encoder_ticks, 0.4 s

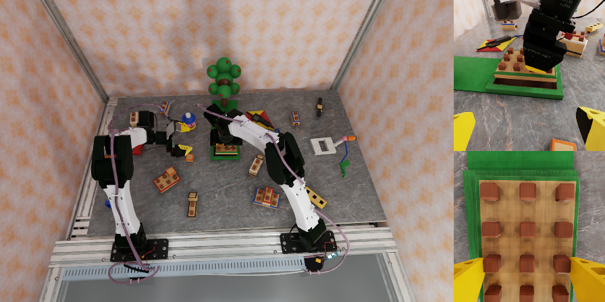R joints 38 130 112 -57 13 38, 417 -26 59, 32 -3 -95, -4 -100 2, 77. L joints 1 121 75 -19 71 63, 419 136 88, 11 -95 -29, -99 -12 0, 93. Camera -175 4 956, 52 -3 -85, -5 -100 0
2477,3532,3322,1397,2196,2484,77,2064,3423,2900,1837,2855,2768,93

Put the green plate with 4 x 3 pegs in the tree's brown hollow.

2479,3534,3333,1407,2193,2481,35,2064,3423,2900,1837,2855,2768,93
